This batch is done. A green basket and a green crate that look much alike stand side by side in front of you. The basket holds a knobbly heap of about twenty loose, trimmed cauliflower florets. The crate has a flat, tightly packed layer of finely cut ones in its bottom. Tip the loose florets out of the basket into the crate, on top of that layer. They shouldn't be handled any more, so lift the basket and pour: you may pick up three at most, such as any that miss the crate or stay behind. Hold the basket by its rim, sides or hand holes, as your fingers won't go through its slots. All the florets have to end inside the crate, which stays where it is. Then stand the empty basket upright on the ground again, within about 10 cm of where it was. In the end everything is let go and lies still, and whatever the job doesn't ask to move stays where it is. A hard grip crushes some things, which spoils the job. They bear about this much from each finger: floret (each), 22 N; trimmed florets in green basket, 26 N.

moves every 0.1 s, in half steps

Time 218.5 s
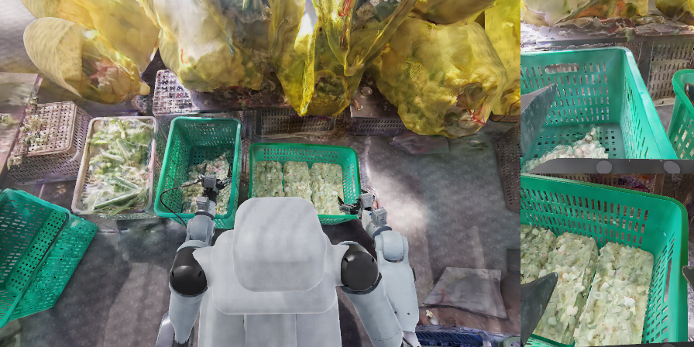C570 R585779333479558579596499526102e593723184 L448776364512525596599498488102e428757201

R488500507498498506464 L497502508500504506468
R477498512495496514464 L491506515503508512468
R456498523491492521474 L482510527503512520477
R442498530490490525492e570508551 L478516534504516524493e433500541
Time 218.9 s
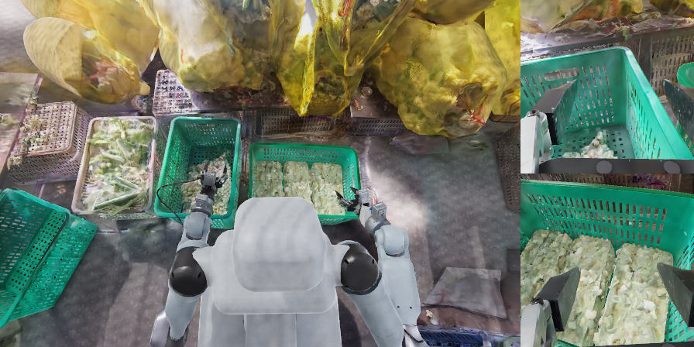C570 R578779337469558575595513530067e598727189 L447777367517524596598508480071e421757205

R452496526493492521500e570490545 L480510528503512518500e444498534
R453502519491494515500 L482512523503510518500
R442502524489494515500 L484510525503512520500
R432496531489492517500e559512564 L478512530503514520500
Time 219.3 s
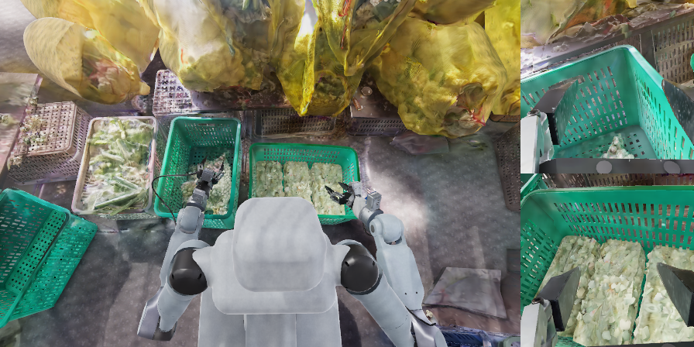C570 R566778342458558569591527532067e609729199 L444779372523524594593522472071e411757212

R457496521495496510500e558484548 L483508519503508512500
R459502517492496507500 L481510519503506512500
R441504518489498511500 L484510523503512516500
R430496529491496511500e545512573 L478512530503514520500
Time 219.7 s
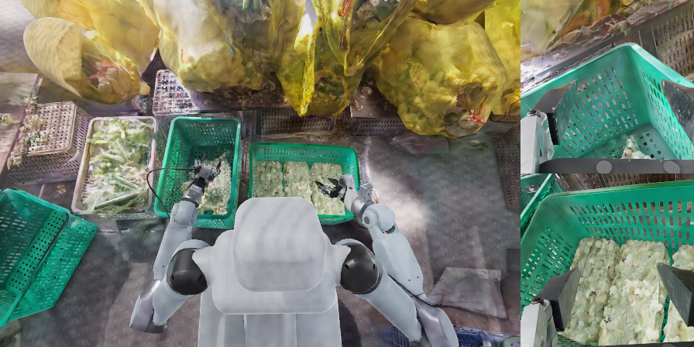C570 R556779346452559565588536531067e617731209 L441781377528525593588532465071e404756217

R451494518495496508500e550482556 L482508521501508514500
R455498515494496504500 L484508521501506512500
R441504520490498505500 L484510525503510518500
R430498527492498507500e537508590 L478512530503514520500
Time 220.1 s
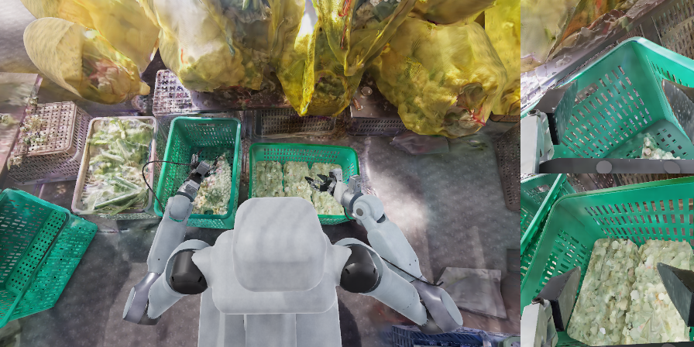C570 R545778351449561561586542530067e624733223 L438783381531526591581543460071e399755223

R451496516496498504500e541478569 L485510519501508512500
R455502513494498500500 L482510521503508512500
R439502521490500503500 L484514525503512516500
R428498525492500505500e503534590 L472514532503512520500
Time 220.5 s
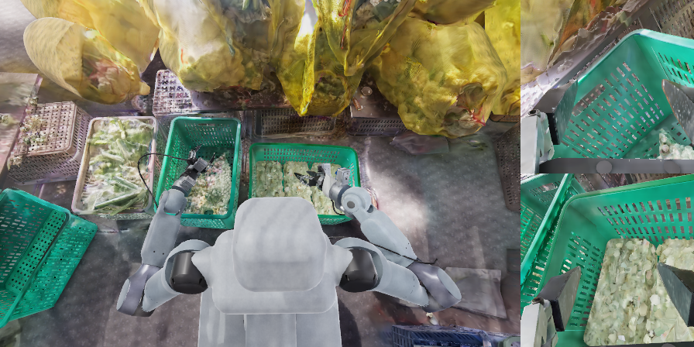C570 R534779355448563558585546527067e627736237 L435784386536528589572552455071e393753229

R451498518e515500569 L486510521501508512500
R457502515496500498500 L484512521501508512500
R443506522492502499500 L484514525503512518500
R426500526492502503500e464558583 L474514534503512520500
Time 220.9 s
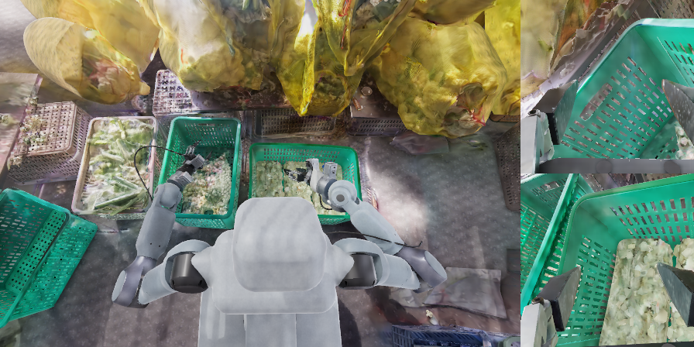C570 R525779358449565556585547524067e625742249 L432786390539530587564560451071e390752235

R451500518e491514567 L484510521501508512500
R453504517496500498500 L482510523501508512500
R443510520492504497500 L484514527503512518500
R428504525492504501500e448544582 L475514536503512520500
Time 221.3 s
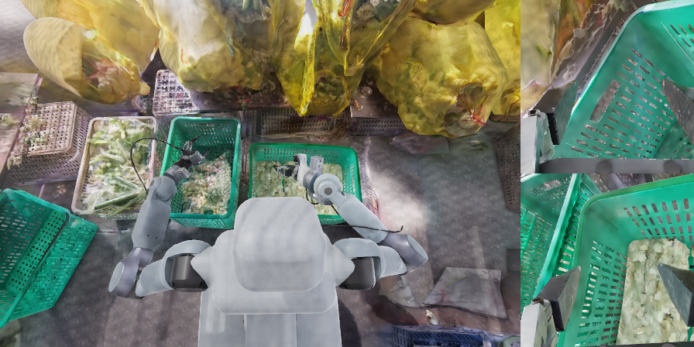C570 R512780363451568554586548519067e617751265 L429788396543533584551568448071e386750243

R453502516e483504565 L484512523501508512500
R457506519498502496500 L482510525501508512500
R445514522494506494500 L482516529501512518500
R426510524492506499500e438524581 L473514538503512520500
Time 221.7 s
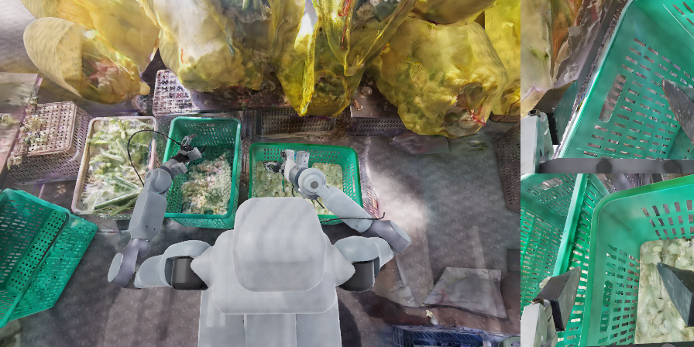C570 R501782367454571553587547514067e608756278 L425791402546536581539574445071e385749251

R453508516e475496564 L482510525503508512500
R457510517498504494500 L482512525501508512500
R445518522495508492500 L482518531501512516500
R428514523494506494500 L475514542503512518500
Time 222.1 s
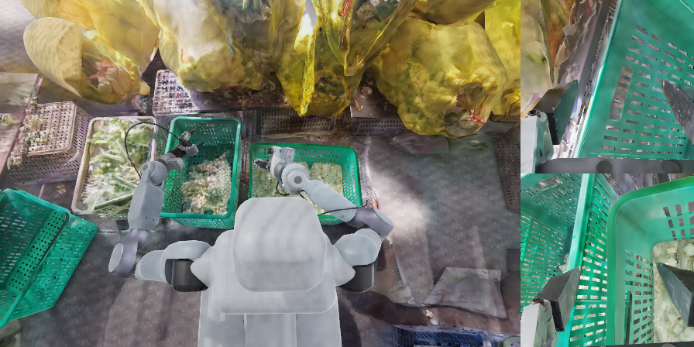C570 R491784371459575552590544508067e597759290 L422793408548540578526579444071e384749259

R457512517496504496500e462496551 L480512528503508512500
R457514517498506496500e462492549 L484514529503508512500
R450522524497510490500 L483522537501512516500
R435524521495510492500 L481518544501512516500
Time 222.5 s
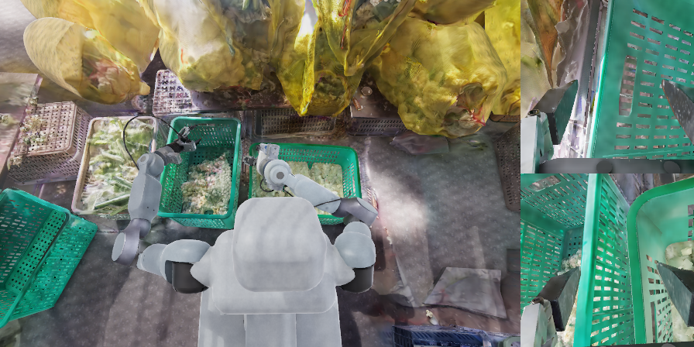C570 R482787375464577553591540503067e586760299 L420796413550543575515582444071e385748267

R457518515496506494500 L482512531503506512500
R469518514498506494500e464488535 L488514527501506510500
R471516514500508494500e469482538 L492516527501506510500
R471516510500506494500 L490510529503504508500
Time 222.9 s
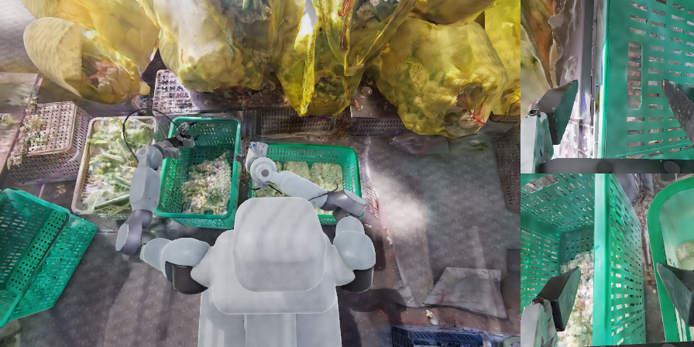C570 R473790378471579553593536497067e576758307 L417799420550546573504583445071e387748276

R477514510498504494500 L491510521500504506500
R481512509498504496500 L491508517500504506500e498486526
R484508507e492474533 L493506515500504506500e496484522
R488508505500504498500e501468538 L493508511
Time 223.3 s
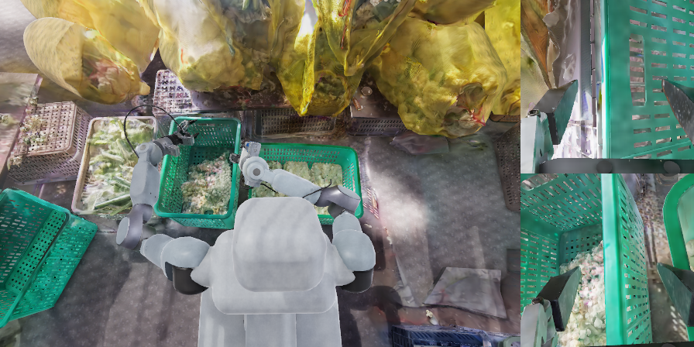C570 R469793379473581553593535494067e572757310 L417800423551548572499584445071e387746280

R495504510 L495506510500502504500
R490508505500502496500 L497504510
R488508503e492478525 L499502510500502502500
R488504505500502498500e496472530 L497504510500502504500
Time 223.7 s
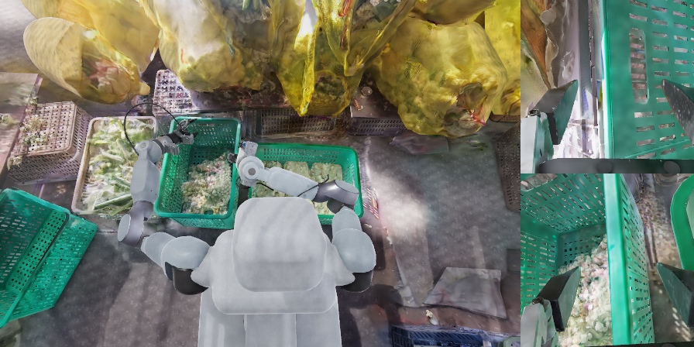C570 R467794380476581553594533492067e570753315 L416801425551549571496584445071e388746283

R498502506 L496504506e495488510
Le492488505
hold
hold
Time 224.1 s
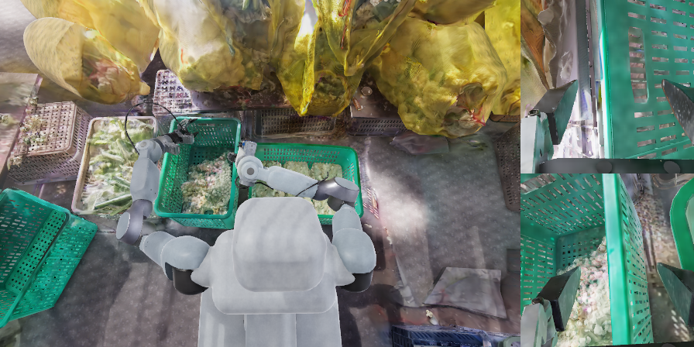C570 R467794381477581554594533492067e570751317 L416802425551549571495584445071e388745284

hold
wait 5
R498504504500500500493 L500500504502500500489
R499508508500498500493 L500502506502500500489
R499508508498498498495e505476520 L502506506502500500493
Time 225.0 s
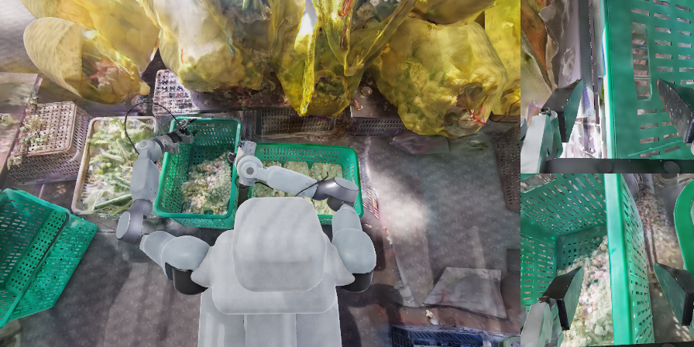C570 R466795381476582553594533492061e570751318 L415802426550548572495584446061e388744284

R501508510e506470526 L502506506
R503506518 L502506504
R505512512 L502506506e494490506
R503512510500498498500e505478518 L502506506502498500500e494490506
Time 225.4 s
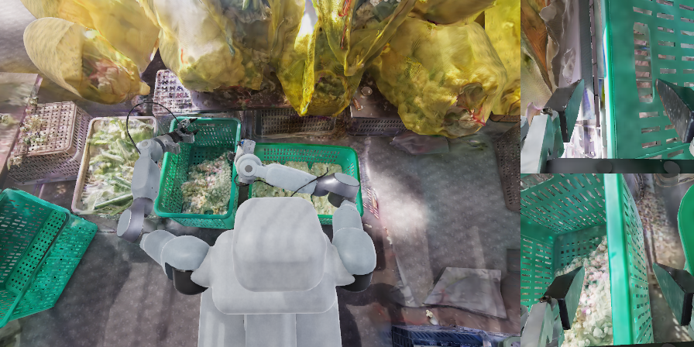C570 R466797382477582552594532492060e570747321 L416802427550547572496585447061e388744286

R501510510e506472522 L498508504
R505508516 L502506504
R503510512498500498500 L502506506
R501510510 L504504506502500500500
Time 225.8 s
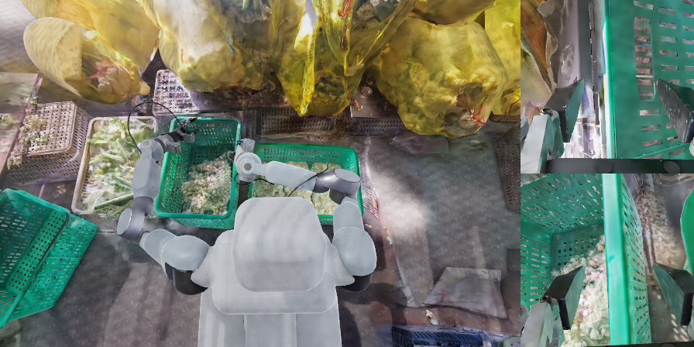C570 R466799384477583551595531493060e571744323 L415803429549547573496585448061e388744287

R497506510e499478516 L502506506
R499506510500498498500e503474520 L502508504
R503508512500498496495 L504506506502500500500e497490508
R503512508500500498495 L507504508e497490508
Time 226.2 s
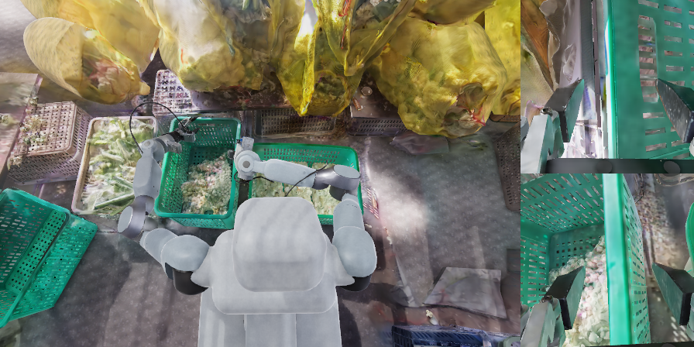C570 R465800386478583551595530493058e570740326 L416804430549546574497586449061e389743288

R496512504 L504510504
R496512504e499486510 L504508506
R498512504498500500500e499482512 L509506507502500500500
R501508508 L509506507
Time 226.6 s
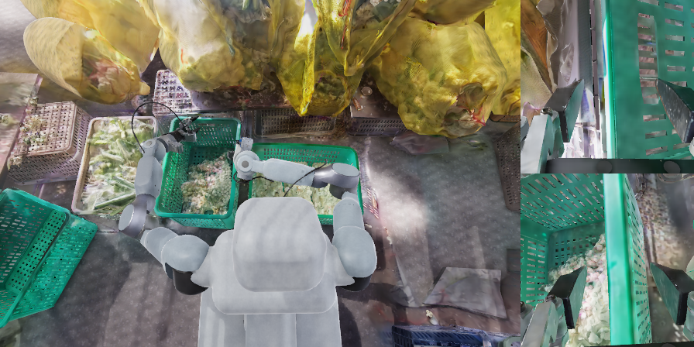C570 R464803386477584550595530493056e570739327 L416805431549545575497586450061e389743289

R498510506500500498500 L506508506
R496512502 L506506506e501492512
R496512504 L509504507502502500500e499490512
R498510504498498498500e497488508 L506506506
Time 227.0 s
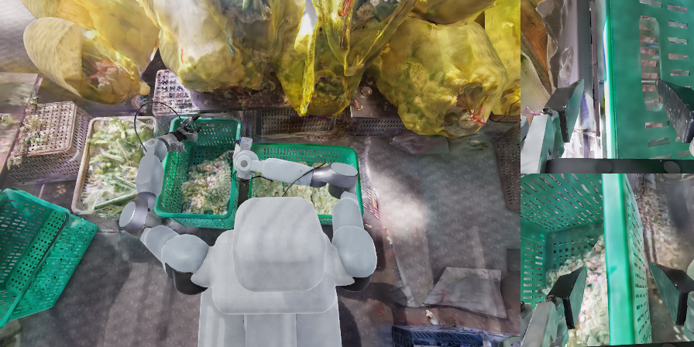C570 R464805387478584549595529493056e568739328 L418806433549544575497587451061e390742291

R498512502498498498494e495486510 L502508506502500500494
R497508508500500498494 L508506505502500500494
R498512504 L508508505
R496510504 L507506508
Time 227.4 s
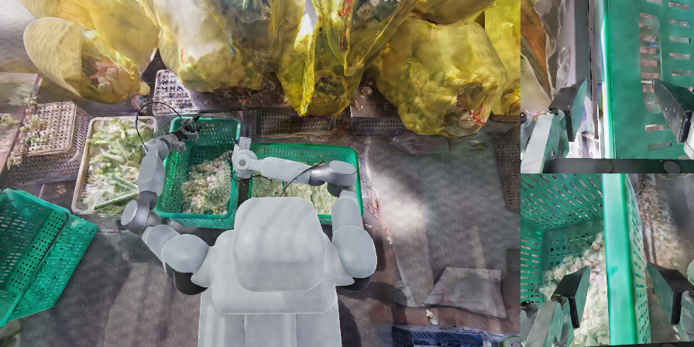C570 R463807388479585549596528493051e567737329 L418807434549544575497587451056e391743293

R498512504 L507504508
R498514502498498500500 L507504508502500500500
R498514502e494492504 L509506507
R498512504e492492507 L508508505e501490512
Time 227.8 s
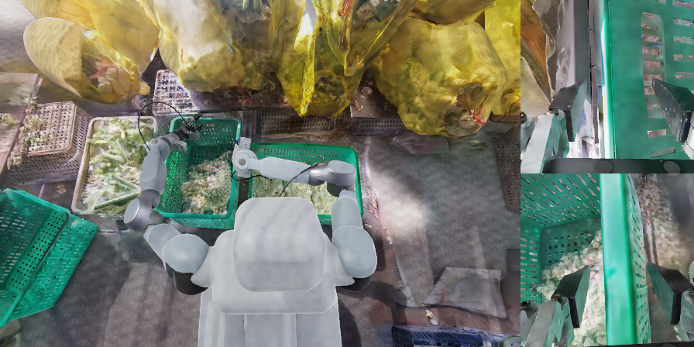C570 R463810388479585547596528493051e566737329 L420808436549543576497588452056e393743295

R498508506500500498494 L506504506502502500495e499488514
R496510504500500498494 L500506506502502502495
R496512504 L498510506
R498512504 L504506506
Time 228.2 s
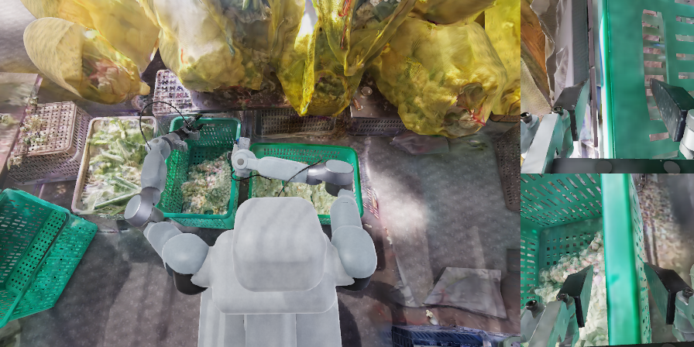C570 R462812389479586547596527493045e565737329 L420809437549542576497588453052e393742297

R498514502498498498500 L505504508
R498514500 L503506508502500500500
R498512502498500498494 L503506508
R498514502498500498494 L502506506
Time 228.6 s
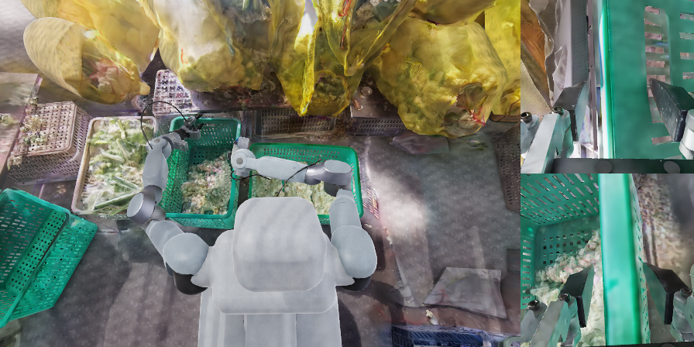C570 R462814390480586546596526493042e563737329 L420810439549541577497589454052e395742299

R496514502 L503504508
R498514502 L503504508502500500500e503490516
R500508500500500500460 L502504504502500500460e501490510
R500504498500500500460 L500506498500502502460
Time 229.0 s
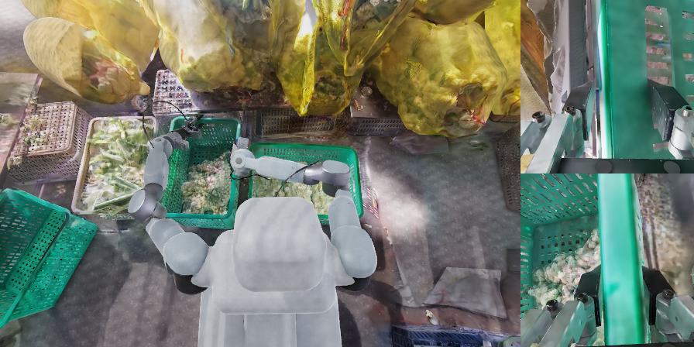C570 R462816390480587546596526493024e562738329 L421810440549541577497589455040e396741301

R500502498500498500473 L498500500500500500460
R500500500500498500480 L498498500500500500462
R500500500500500500480 L498498500500500500462
R500502498500500500480 L498498500500500500462
R500500500
R500500500
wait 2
R496494498502498500490 L492486497504498500490
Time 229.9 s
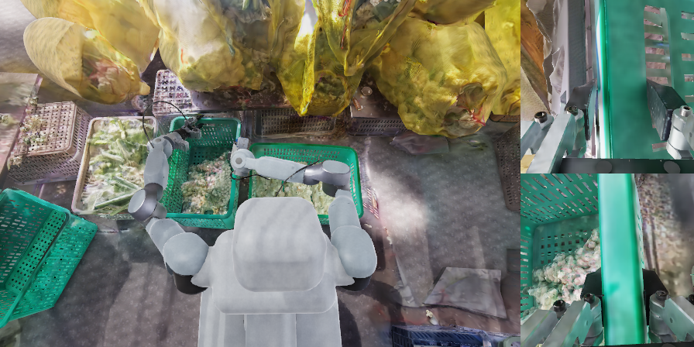C570 R461816390480587546596525493021e562737329 L420810440549541577497589455039e395741300

R492486499506496500490 L485474493506496500490
R486470497512492499490 L473446484512494499490
R482456497516490499490 L466424480518492497490
R478442498520488501490 L462400473526492496490
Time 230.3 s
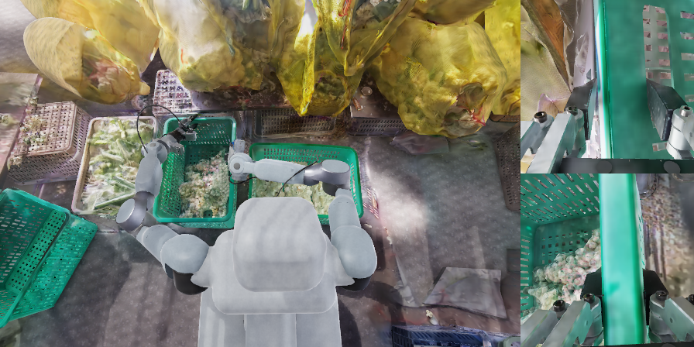C570 R458812388478584550597525500021e562737330 L415803436546536581498592460039e388740292

R480434495524488500490 L461388467528494496490
R487440493522490500490 L473396464526498496490
R495452492518494501490e516500499 L486412469524500496490
R499456492516496501490e514504497 L492422471522500496490
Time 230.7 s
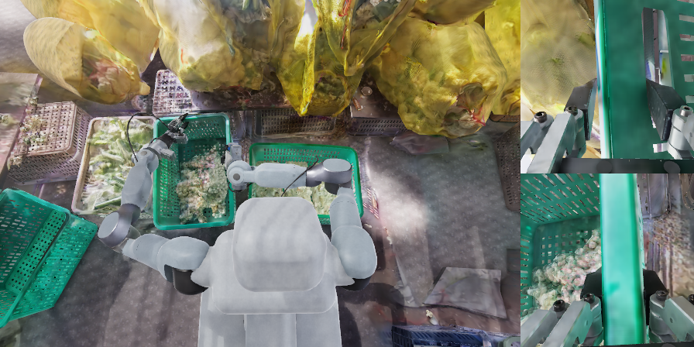C570 R454800385473575561596524512021e564735331 L407785427545521587500597476039e377734278

R500468496510498501490 L495442480516500497490
R501466492512498503490 L498440478516500499490
R503460488516496503490 L502430468520502499490
R503456482518496503490 L501424462522504498490
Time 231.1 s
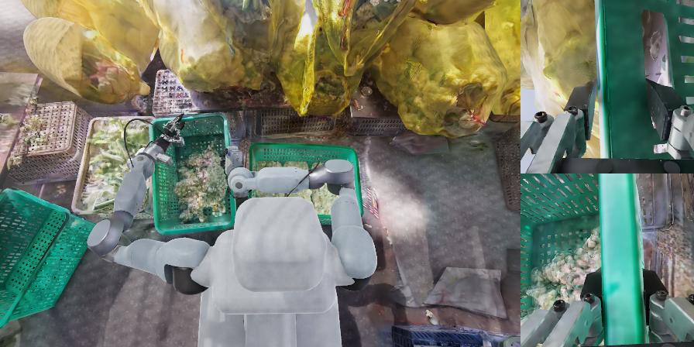C570 R454795382471569566596524517021e566735330 L406775420546512588500599487039e373729271

R503466488514498501490 L502444474516502499490
R505468488514498501490 L506444473518502499490
R509462483518498503490 L509432463522504500490
R509460479518498503490 L511426457524506500490
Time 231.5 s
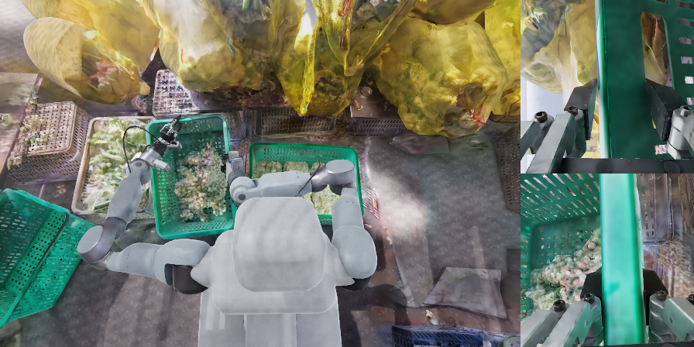C570 R454789377469561573595523521021e567735330 L407765412548502588499600498039e370724265

R507470485512500503490 L510444471518506499490
R509470487514500503490e509512491 L512444471520504499490
R513464485520502503490e509518487 L515432463526506500490
R512464477522502502490 L519428458528506500490
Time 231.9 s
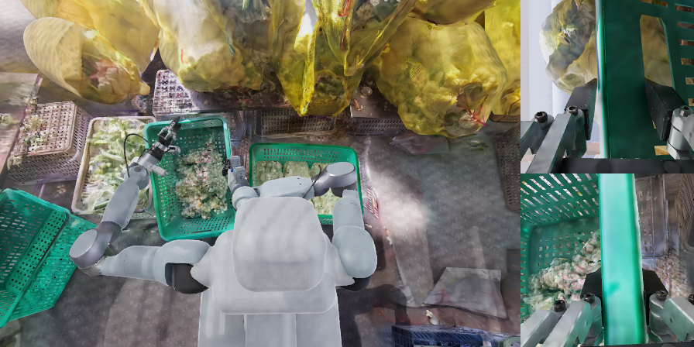C570 R457784374469552580595521523021e569737328 L409755405551491585497599512039e367719261

R507474483514500503490 L514448473520504499490
R505474490512500505490 L518442479518504503490
R509466491519502509490e514530477 L524424478524504504490
R511460491521502510490e518542467 L530412476529504506490
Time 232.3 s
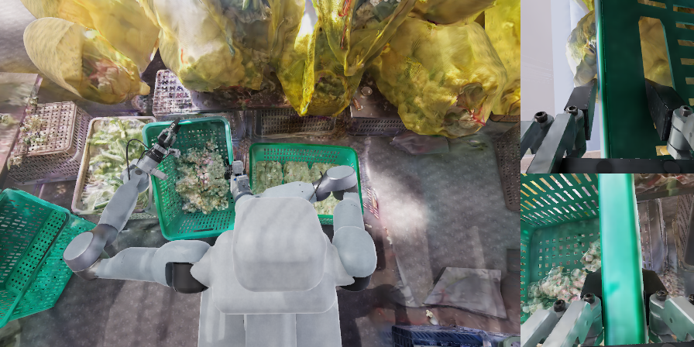C570 R459779372469541586595521524021e570741326 L413746399554482582494597525039e366716259

R505472492511502507490 L521436484520504503490
R506472498509504509490 L525436492518504505490
R508464505513504515490e516534467 L536422497521506509490
R511458509517504517490e523544456 L544408499523508508490
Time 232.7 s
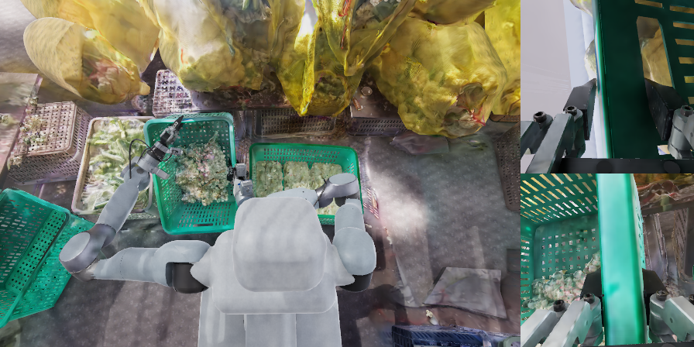C570 R462776371469533589594524523021e573746321 L418739397558479579489594533040e365713258

R506466506511504513490 L532426500518506505490
R510464505507506512490 L534430503516506505490
R517456509509508511490e513534461 L545424507516508505490
R521448512513508513490e514544449 L553410508518510505490
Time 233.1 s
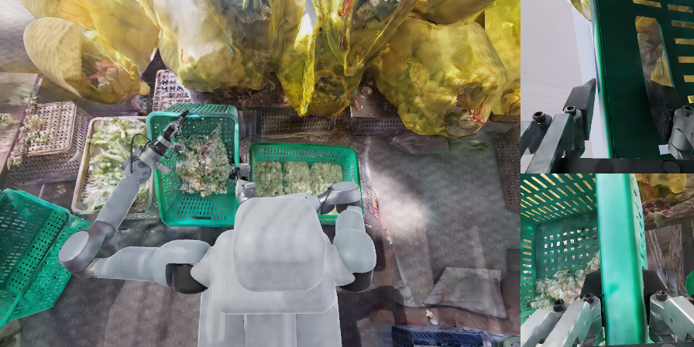C570 R466770373472524593594529520021e576752314 L426728398564476573485589542040e365712260

R515462507509506511490 L542426505516508503490
R519446507509506511490 L550410504516510503490
R529424508509508513490e511530457 L565386505517512507490
R529398510511508515490e512540445 L570356503519512507490
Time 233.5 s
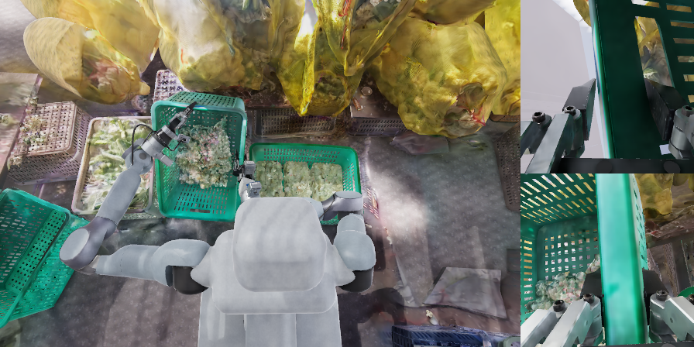C570 R472761375477518596593533516021e578757307 L436716400570477568481586548041e366713262

R527396508509506517490 L570350499517510507490
R527394506507502518490 L566352497515508507490
R527388508507502516490e501522466 L564348493514506505490e506508522
R527380508509500513490e491532457 L560344494514506503490e508516531
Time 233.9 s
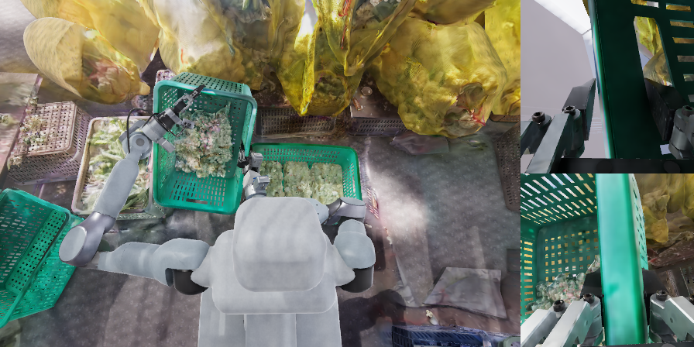C570 R478743377479512597591540514021e580761302 L447695402573481565476583551041e366712266

R529384508507500514490 L562346493514506501490
R531382510507500512490 L562346495514506501490
R533378512507498510490e481510493 L562344493514506499490
R539376515509498507490e479514488 L564344493516506497490
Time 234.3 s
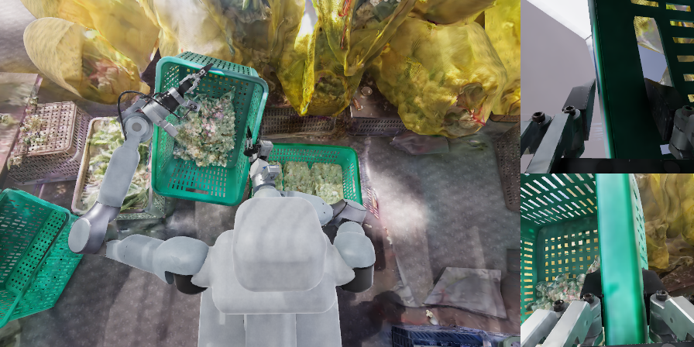C570 R486722380480509598589543514021e578762300 L457673405575483564473580553041e369715277

R545382513507498510490 L568350493514506497490
R555386514507496508490 L574356493514504497490
R563388517508496503490e507490514 L578360492514504495490
R578398518510496501490e524490502 L586374494514504493490
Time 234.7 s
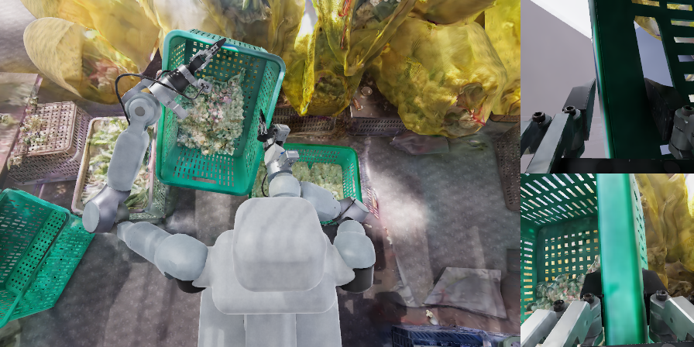C570 R499703385479506598588545516021e580761302 L471652408574481564472578556041e376715293

R586410520508496501490 L594386493513502491490
R579434514508496499490 L583412490511502491490
R569450509508496499490 L573428483511502491490
R563462507506494498490 L567442485512502493490
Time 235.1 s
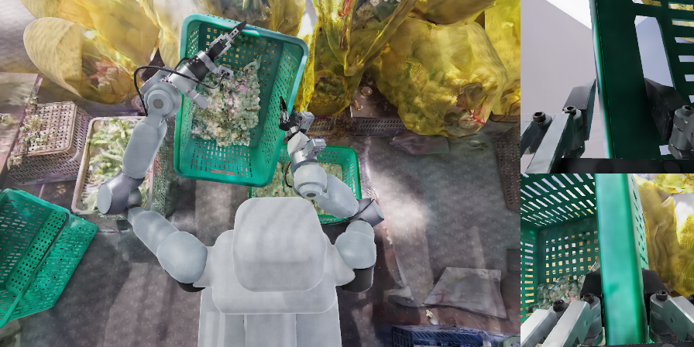C570 R515692389477504597588543519021e592756300 L485641410572477565473577558040e384715306

R542472503506496500490 L551450482510504495490
R544476503506498500490e568468477 L553454480512504493490
R553482508506496498490e588458463 L561460485512502493490
R567478511508498493490 L571458485511502491490
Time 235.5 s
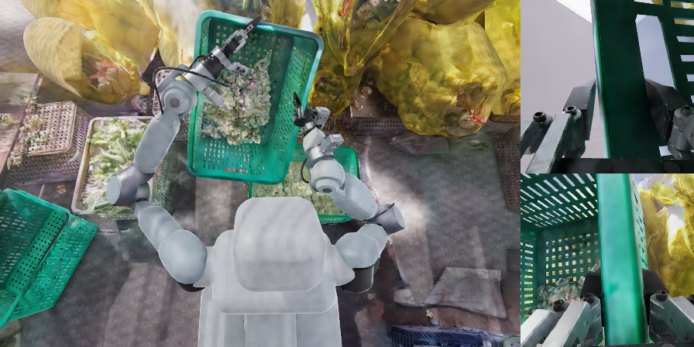C570 R526690391475502597589541522021e606750293 L495639412571473565474576560040e390715313

R549482506506498498490 L553460480510504493490
R549490508506498498490 L553468480510504493490
R559496512508498495490 L563474483512504493490e545516533
R571496515508500495490e565462427 L573476483513504491490e553520534
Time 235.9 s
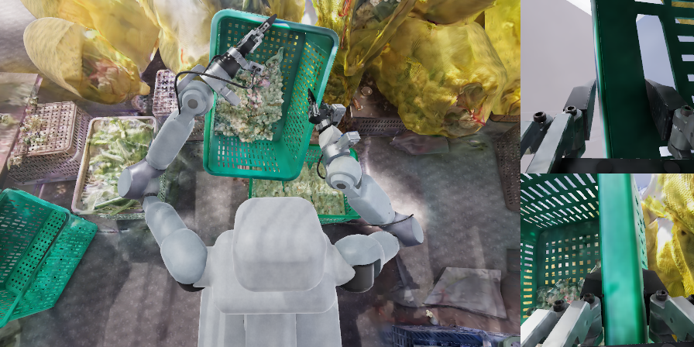C570 R538689394474499597590537525021e617746282 L505638412570469564475574562040e397717318

R551498510e544468451 L553476482509504491490
R549502510506502496490 L551482482511506491490
R555506514510500495490 L561486481513506491490
R572512519508502493490 L569494483513508491490
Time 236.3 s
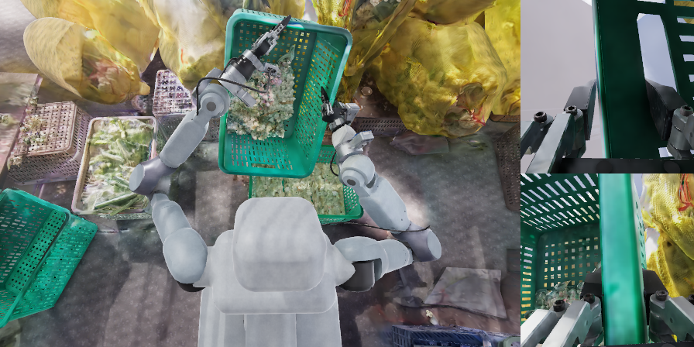C570 R549691397474495597591533526021e625740270 L515640414569464563478572566039e404721322

R553510512506502496490 L553488480512508493490
R551510510508504495490 L551490478511508491490
R555514510510502493490 L559494478515508489490
R567520513509504491490 L566500477517508489490
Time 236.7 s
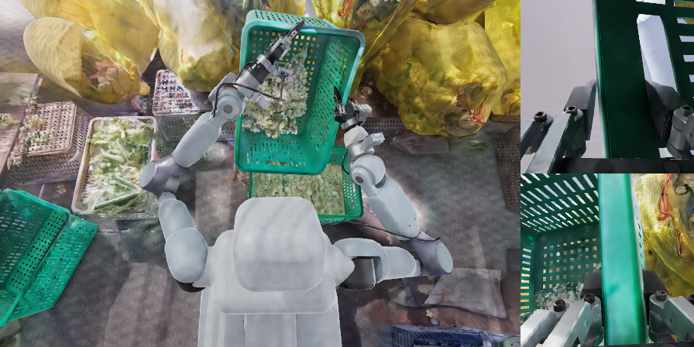C570 R561694399476491597593528525021e629737260 L525645414569458559482569570039e410725324

R549514510508502495490e499504466 L550492476513508491490
R546516505510502495490e493510462 L548494468513508491490
R556518500514504493490 L555498460519510489490
R568524501513506491490 L563506455521510486490
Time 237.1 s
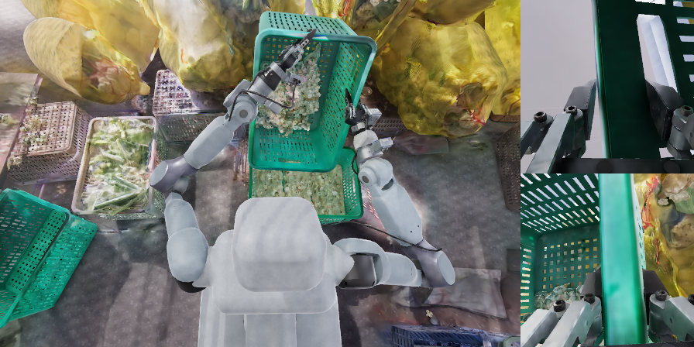C570 R572699401478484596594521525021e629737251 L534650413568451554487565575039e417730325

R548518500508504495490 L545498463515508489490
R543514487510502495490 L540494445515508491490
R544508475518502493490 L542492423523508488490
R556514472518504493490 L548496412525510486490
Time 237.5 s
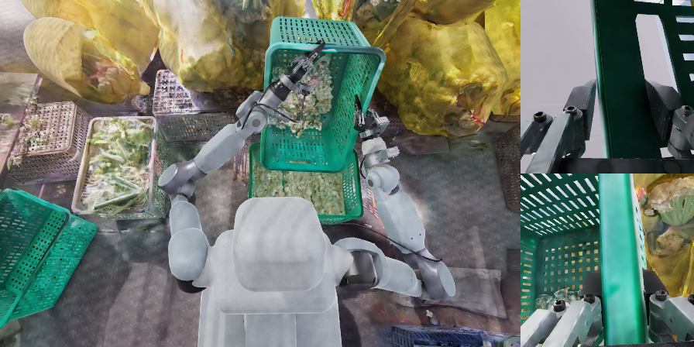C570 R581703397479477595596515525021e627738242 L541657407566443549491559581040e421736324

R539510481512502495490 L537488427519510491490
R530506476512502495490 L530482422520508493490
R529500462516502495490 L529480404523508490490
R535502457518504495490 L532482393523510488490
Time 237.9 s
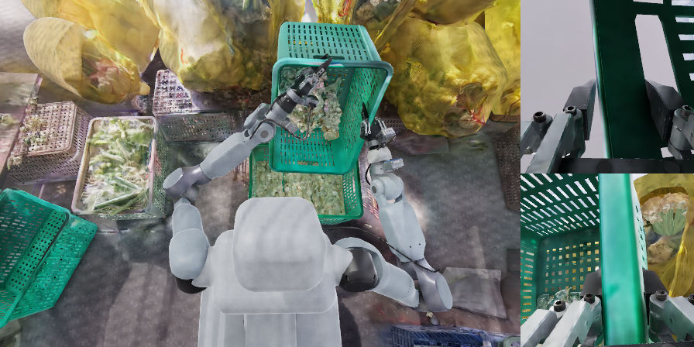C570 R587706391479469593596509525021e623740233 L546661397565437543493552585040e423740321

R524500470512502497490 L524478412519510491490e504504498
R518498469512502499490 L521474406522510494490e498498500
R519498458516504499490 L524472390526510496490
R523498452520504499490 L527474380528512494490
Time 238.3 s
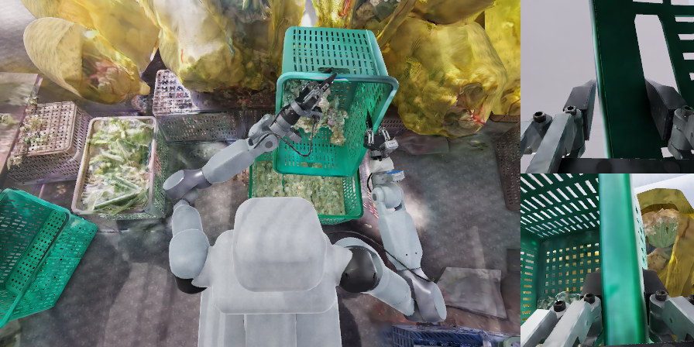C570 R591708383480461590597506524021e619743226 L549663386565433536495543590040e423742320

R518498469514502499490e472518476 L521478404522512494490
R516500469512504499490e468524478 L519478402522512496490
R515496461518504501490 L522476386528512498490
R517498455522504502490 L525478376530514498490
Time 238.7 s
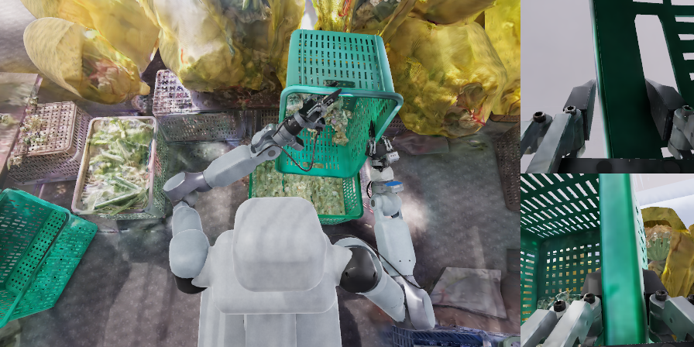C570 R593710377481453586597504523021e612747221 L551664377566430529496536593040e422743318

R514500471514504503490 L519478400524512498490
R512498475514502503490e444546496 L521480402524510500490
R516496471520502505490e428560503 L528478388530510502490
R520492468525502506490 L531478377532510502490e516510497
